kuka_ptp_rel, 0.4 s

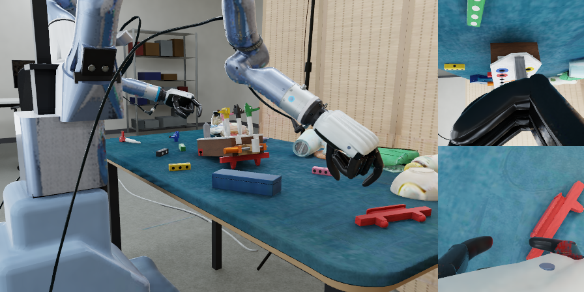R joints 35 -72 23 -91 22 77 -29, 356 -518 74, 42 20 -89, 34 -94 -5, 44, tips -8 91 122, -23 124 145, -25 79 89, -39 79 74, -58 82 68. L joints -35 -74 -4 -74 84 52 -43, 440 255 124, 2 -88 -48, 100 -1 6, 49, tips 5 89 128, 24 129 146, 24 77 86, 39 75 74, 56 75 66. Camera -234 -966 266, 54 82 -18, 84 -55 0

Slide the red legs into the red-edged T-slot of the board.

R: PTP_REL {A1 6.28, A2 -11.44, A3 7.79, A4 26.51, A5 15.21, A6 7.47, A7 -1.46}
R: GRIP(41.1)
L: PTP_REL {A1 -5.98, A2 -9.41, A3 1.48, A4 13.91, A5 5.23, A6 -2.04, A7 -13.46}
L: GRIP(39.7)
L: SET_thumb({thumb_x -0.3, thumb_y 1.4, thumb_z -1.4})
L: SET_index({index_x 0.1, index_y -2.3, index_z -0.3})
